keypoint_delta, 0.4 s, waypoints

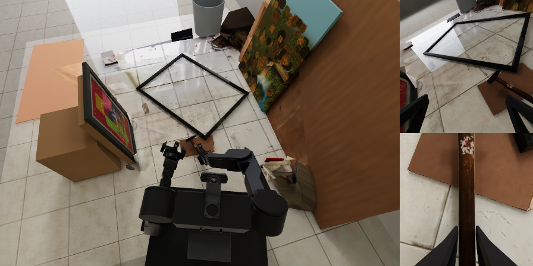R 13 1414 613, -23 88 41, 86 -1 51, 22. L -163 1195 604, 5 37 93, 93 31 -18, 99. Camera 1485, 0 87 50, 100 1 0

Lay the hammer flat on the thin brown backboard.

R499526508519500511481500488
